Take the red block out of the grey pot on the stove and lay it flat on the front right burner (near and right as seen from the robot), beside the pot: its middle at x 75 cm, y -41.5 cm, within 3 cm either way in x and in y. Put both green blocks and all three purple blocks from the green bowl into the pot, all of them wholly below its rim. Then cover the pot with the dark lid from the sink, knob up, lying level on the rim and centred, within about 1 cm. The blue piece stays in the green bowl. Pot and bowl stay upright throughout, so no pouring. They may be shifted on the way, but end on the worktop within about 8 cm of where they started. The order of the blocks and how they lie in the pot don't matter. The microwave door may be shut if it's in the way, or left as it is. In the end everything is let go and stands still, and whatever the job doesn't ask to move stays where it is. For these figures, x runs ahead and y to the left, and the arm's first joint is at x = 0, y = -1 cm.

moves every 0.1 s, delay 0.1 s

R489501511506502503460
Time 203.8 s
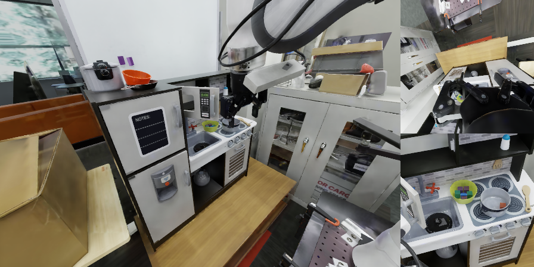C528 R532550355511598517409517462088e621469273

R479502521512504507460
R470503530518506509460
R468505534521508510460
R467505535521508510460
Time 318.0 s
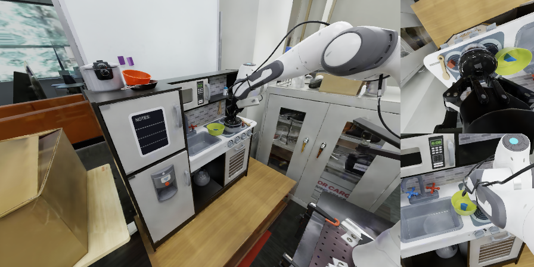C528 R552596479488594531405499468029e605506352

R502505502
R502503502
R501502502
R501502501
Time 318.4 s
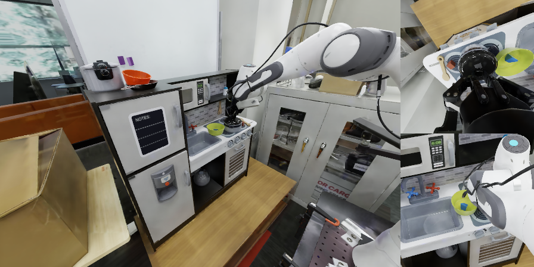C528 R552597479489594531405499468029e605506352

hold
hold
hold
hold
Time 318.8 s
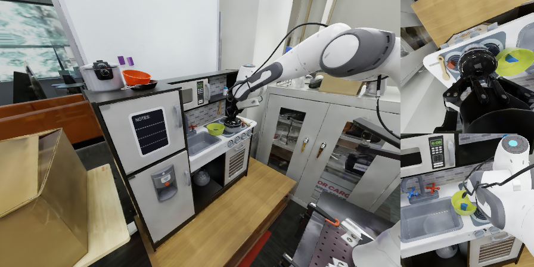C528 R552597479489594532405500468029e604506352

R501501500500500500519
R501501500500500500519
R501501500500501500519
R501501500500501500513
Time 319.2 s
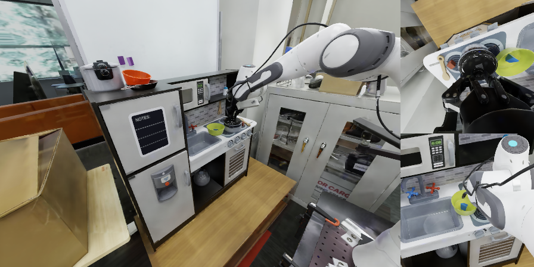C528 R552597479489594532405500468044e604506352

hold
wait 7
R501488499
R501478499
R506462490
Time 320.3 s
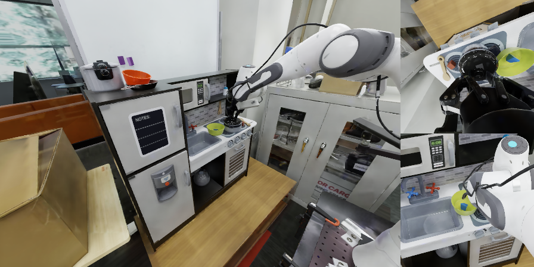C528 R552596479489594533405500468048e605505352

R511450480
R516443469
R519440459497499500500
R515458462496499500500
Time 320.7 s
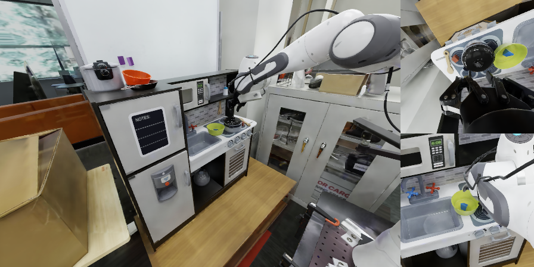C528 R556581477490593536405501469048e607498347

R509477469496499500500
R504494477496498500500
R500503483496498501500
R499505488496498501500
